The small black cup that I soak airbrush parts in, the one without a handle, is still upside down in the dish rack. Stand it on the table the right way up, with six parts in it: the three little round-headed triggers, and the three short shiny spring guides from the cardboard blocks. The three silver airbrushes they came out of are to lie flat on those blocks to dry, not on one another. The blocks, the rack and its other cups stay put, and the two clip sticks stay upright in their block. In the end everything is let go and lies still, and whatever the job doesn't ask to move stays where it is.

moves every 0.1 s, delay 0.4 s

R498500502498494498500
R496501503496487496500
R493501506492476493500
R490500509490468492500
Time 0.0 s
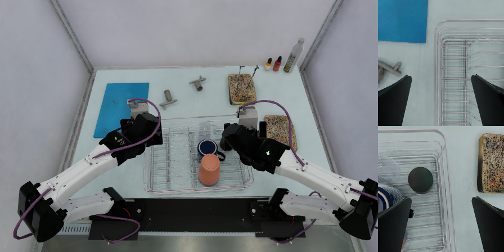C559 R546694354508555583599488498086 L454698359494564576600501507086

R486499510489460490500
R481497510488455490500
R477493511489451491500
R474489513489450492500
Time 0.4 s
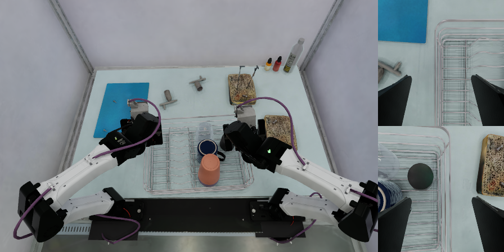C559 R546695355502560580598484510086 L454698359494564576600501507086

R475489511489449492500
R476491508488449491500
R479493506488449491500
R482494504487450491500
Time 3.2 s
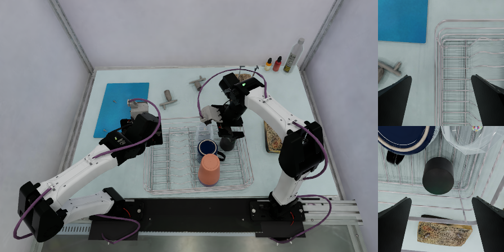C559 R534705365466594493481501598086 L454698359494564576600501507086

R499498492499494506500
R500496495500496505500
R502495497500498503500
R503504498
R504515498
R504524499
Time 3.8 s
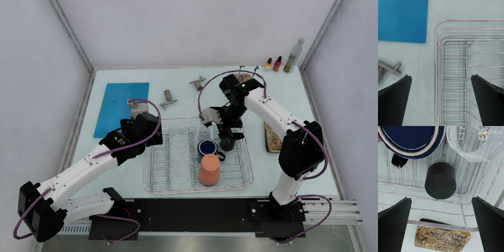C559 R532706363463592488475502597086 L454698359494564576600501507086

R503527502503501502500
R500522507505501503500
R499520509505501503500
R498517510505501503500
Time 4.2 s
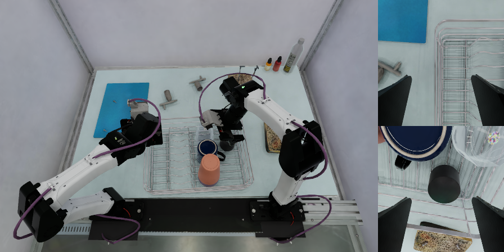C559 R533709361463592485474505596086 L454698359494564576600501507086

R499517509505501503500
R500518508504501502500
R500518507503501502500
R500511507503501502500
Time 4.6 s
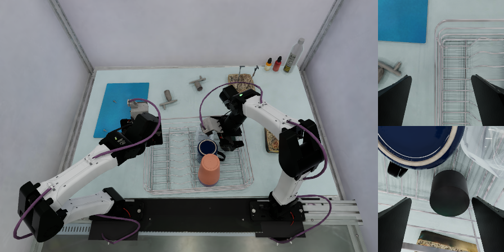C559 R533719360463592485474505596086 L454698359494564576600501507086

R500507507
R501504506
R501502505
R502502503
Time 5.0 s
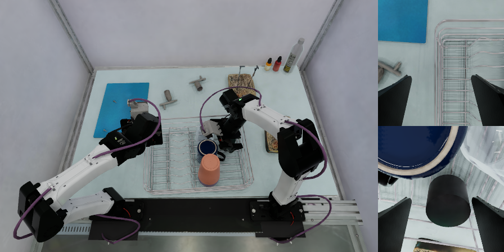C559 R533723361462592487474503596086 L454698359494564576600501507086

R502502502
R502502502
R502502501
R501501501500500500462
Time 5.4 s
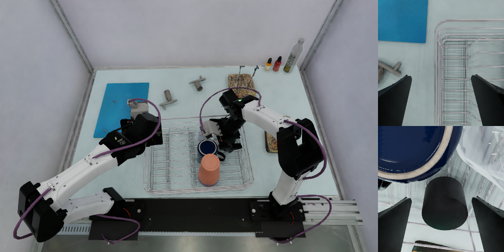C559 R532724361461591488474501596086 L454698359494564576600501507086

R500501500500500500462
R500500499499500500472
R500500499499500499486
R500500499499500499486
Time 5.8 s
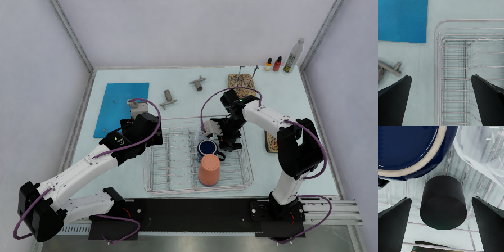C559 R533724362461591489475501597081 L454698359494564576600501507086

R500500499500500500486
R499488500
R499476500
R499462500
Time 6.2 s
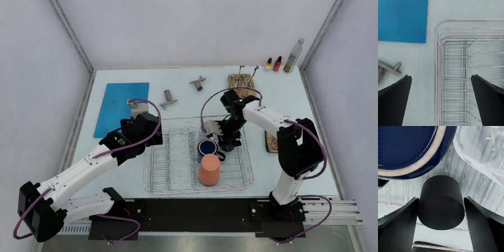C559 R533724362461591489475501597063 L454698359494564576600501507086

R499450502
R498438502
R500431499
R500420497
R501412496
R498425498501506510490
